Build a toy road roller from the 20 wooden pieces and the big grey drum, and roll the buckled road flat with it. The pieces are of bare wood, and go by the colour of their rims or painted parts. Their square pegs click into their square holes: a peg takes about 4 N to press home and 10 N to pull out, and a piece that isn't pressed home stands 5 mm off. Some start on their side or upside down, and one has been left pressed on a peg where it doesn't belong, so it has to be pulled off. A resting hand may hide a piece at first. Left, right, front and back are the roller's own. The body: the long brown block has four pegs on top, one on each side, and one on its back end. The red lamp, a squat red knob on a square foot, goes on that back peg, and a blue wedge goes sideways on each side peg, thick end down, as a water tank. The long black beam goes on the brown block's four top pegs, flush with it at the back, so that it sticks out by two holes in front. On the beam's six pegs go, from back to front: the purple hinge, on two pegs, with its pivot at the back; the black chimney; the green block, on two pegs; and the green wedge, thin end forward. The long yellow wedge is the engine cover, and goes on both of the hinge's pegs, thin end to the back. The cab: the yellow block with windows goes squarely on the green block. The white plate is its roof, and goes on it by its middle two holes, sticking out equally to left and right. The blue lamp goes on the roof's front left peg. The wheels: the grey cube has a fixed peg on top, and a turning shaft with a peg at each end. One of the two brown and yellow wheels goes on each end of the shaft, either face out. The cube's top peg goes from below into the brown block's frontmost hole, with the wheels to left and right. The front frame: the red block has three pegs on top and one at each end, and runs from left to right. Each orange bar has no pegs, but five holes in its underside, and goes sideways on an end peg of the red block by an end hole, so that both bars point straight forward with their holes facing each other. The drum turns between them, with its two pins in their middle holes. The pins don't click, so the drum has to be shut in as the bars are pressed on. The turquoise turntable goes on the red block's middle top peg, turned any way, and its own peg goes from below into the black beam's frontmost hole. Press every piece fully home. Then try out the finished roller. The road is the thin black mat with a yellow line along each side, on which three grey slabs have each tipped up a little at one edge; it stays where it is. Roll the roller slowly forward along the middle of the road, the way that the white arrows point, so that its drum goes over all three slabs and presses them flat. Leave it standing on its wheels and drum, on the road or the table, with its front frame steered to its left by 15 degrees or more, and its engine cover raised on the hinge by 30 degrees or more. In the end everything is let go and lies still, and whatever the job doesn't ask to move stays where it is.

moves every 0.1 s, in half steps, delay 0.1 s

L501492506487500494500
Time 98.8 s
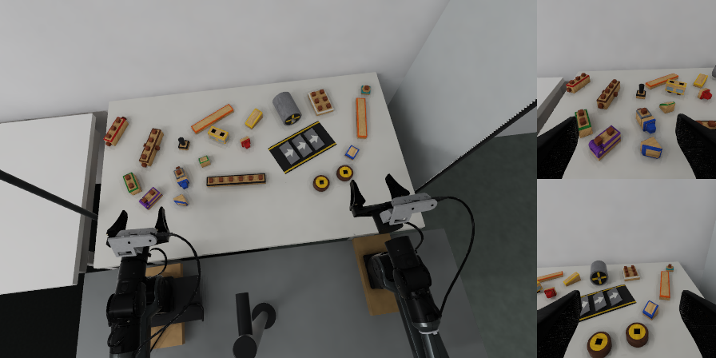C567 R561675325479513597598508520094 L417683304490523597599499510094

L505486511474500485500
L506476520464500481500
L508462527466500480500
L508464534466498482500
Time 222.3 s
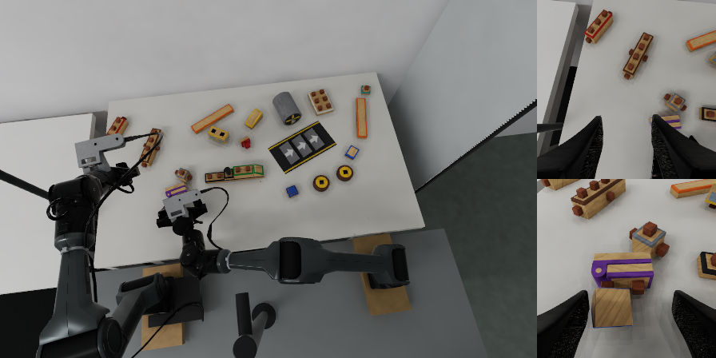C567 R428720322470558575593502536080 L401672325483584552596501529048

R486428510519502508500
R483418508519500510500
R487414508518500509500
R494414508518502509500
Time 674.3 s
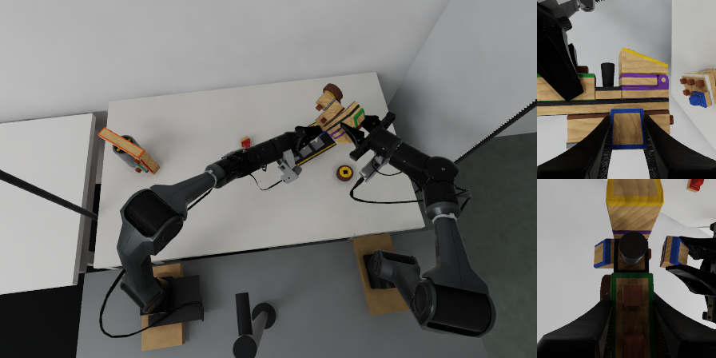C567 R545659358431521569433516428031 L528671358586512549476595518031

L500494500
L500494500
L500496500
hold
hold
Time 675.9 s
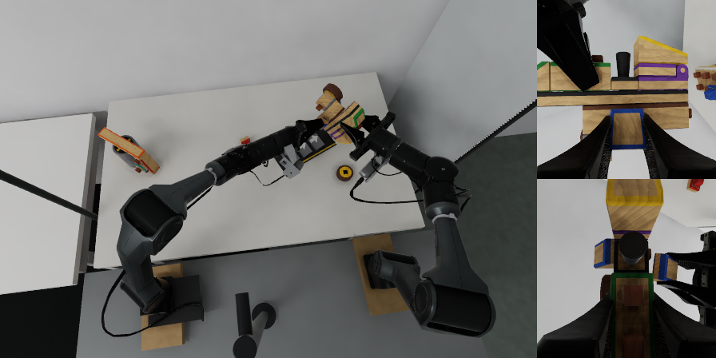C567 R545659358431521569433516428031 L529666360586508550479596521031

L506520499
L504512498
L501506498
hold
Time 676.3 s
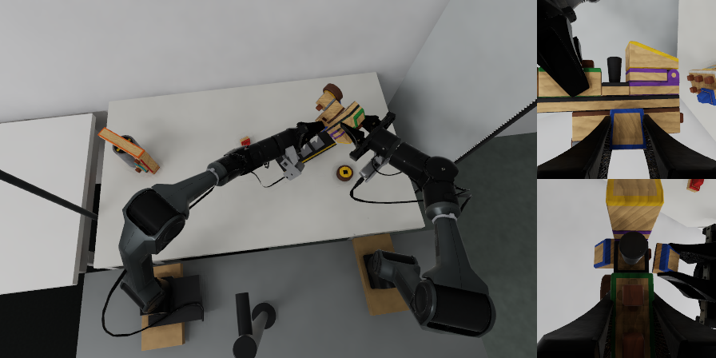C567 R545659358431521569433516428031 L530669360586511550477595519031

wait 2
L500502500
L500504500
L502502501
hold
L503500502
L505498503
L504498505
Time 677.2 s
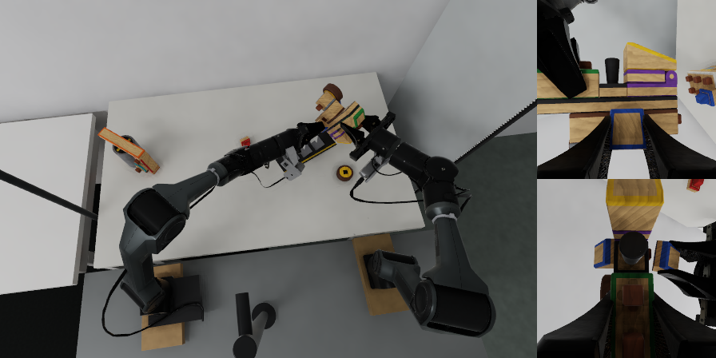C567 R545659358431521569433516428031 L530669360586511550477595519031

L504496505
L504494505
L504496505
L505496503
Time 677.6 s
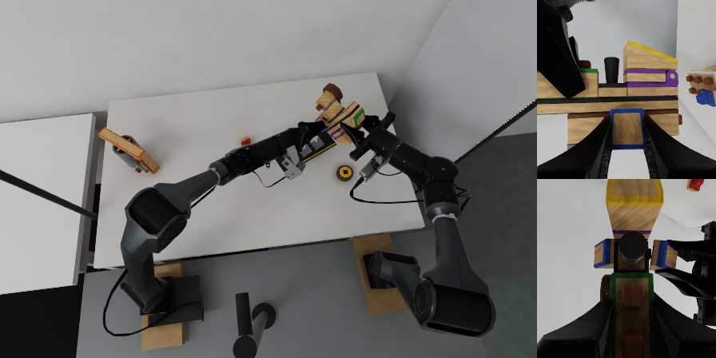C567 R545659358431521569433516428031 L531669360586511550477596518031

L505496503
L501496506
L500496507
L496498509
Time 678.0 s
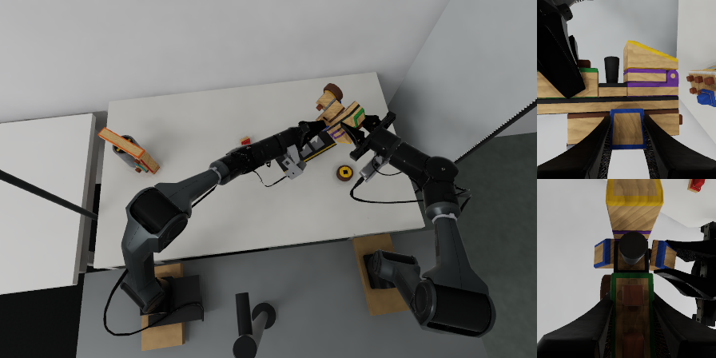C567 R545659358431521570432517428031 L531669361586511550477596518031

L494500513
L493500514
L491502518
L492504516
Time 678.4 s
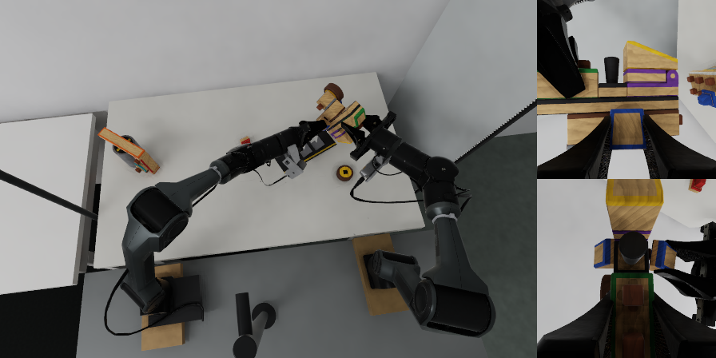C567 R546659358432521570432517429031 L531669361587511549477595519031

L489504517
L489504517
L490502515
L490502515
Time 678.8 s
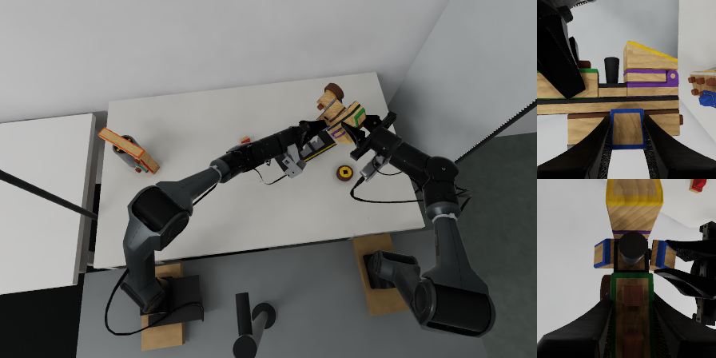C567 R546659359432521570432517429031 L531670361587511548478595520031

L490502515
L490504515
L490502515
L490502515
L490502512
L490502512
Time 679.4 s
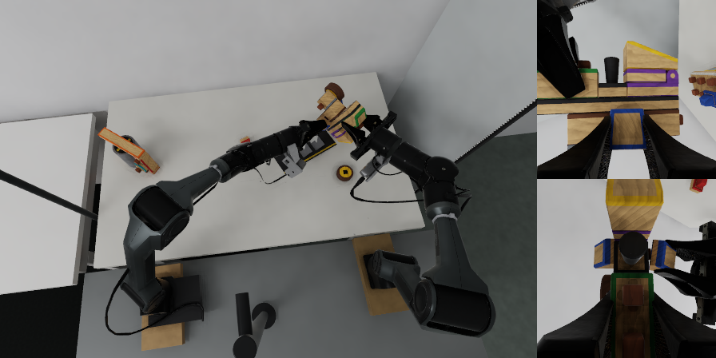C567 R546659359432521570432517429031 L531670361587510548478595520031

R497500498 L492502509
L497502505
L498502503
L498502503
L498502503
L498502503
L498502503
L498502503
L498502503
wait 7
L498500503501504498490
L497498505505510496490
L497498505508518496490
